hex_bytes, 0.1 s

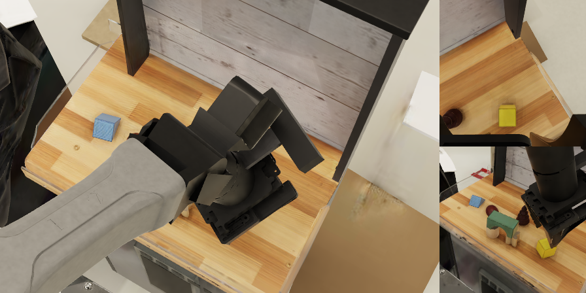R 9 769 263, 36 91 20, 50 0 -87, 52. Camera 841, 0 91 41, 100 0 0

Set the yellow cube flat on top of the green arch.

7FC7FD81580080080047B
